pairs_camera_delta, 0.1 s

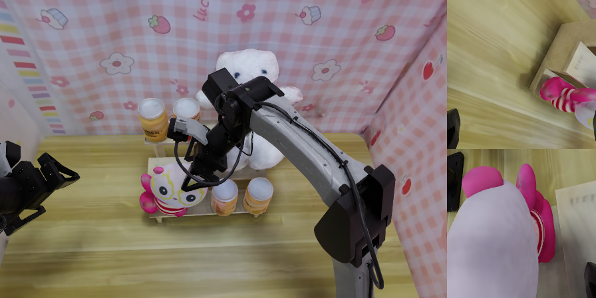R -76 47 625, -66 61 43, -5 -61 79, 94. L -324 84 550, 24 11 96, 74 -66 -11, 97. Camera 758, 4 -54 -84

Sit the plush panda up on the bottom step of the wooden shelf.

R: position x=+23 y=-30 z=-24 rotation rx=+3.0 ry=-2.2 rz=+0.4 grip=+1 | L: grip=+1
